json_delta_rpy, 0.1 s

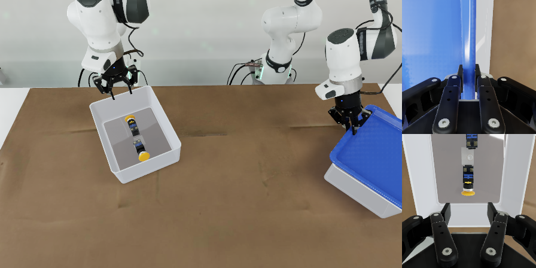R 386 -265 188, 0 0 -100, 41 -91 0, 58. L 513 530 124, 38 38 -84, -60 -60 -54, 17. Camera 1035 -26 874, -57 3 -82, 3 100 2

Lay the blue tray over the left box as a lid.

{"left": {"position": {"x": 0.3, "y": 0.2, "z": -0.3}, "grip": 0.00}}
